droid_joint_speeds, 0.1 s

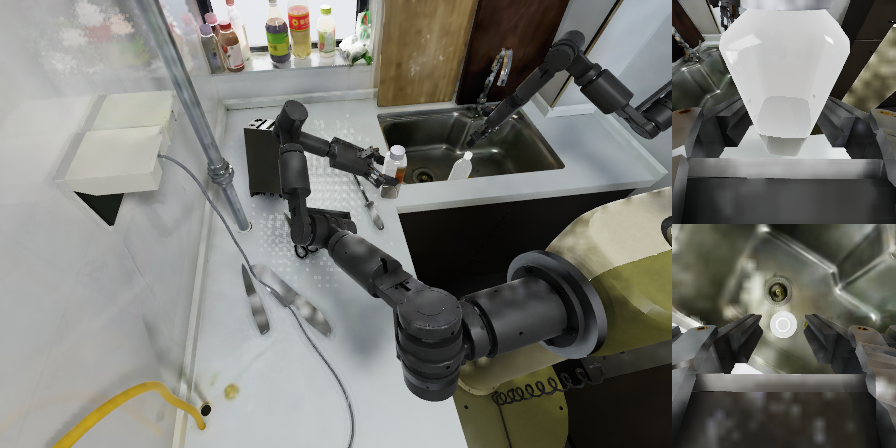R joints -9 88 42 -49 50 96 13, 605 -147 274, 28 12 -95, 37 -93 -1, 47. L joints -150 -75 115 -48 -94 101 81, 502 210 321, -22 -86 -46, -97 24 0, 59. Camera -79 558 1008, 54 -16 -82, -28 -96 0

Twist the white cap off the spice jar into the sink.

[0.13, 0.07, 0.05, 0.04, -0.05, 0.27, 0.80, 0.21, 0.13, -0.03, 0.07, -0.41, 0.02, -0.21, -0.38, 0.77]
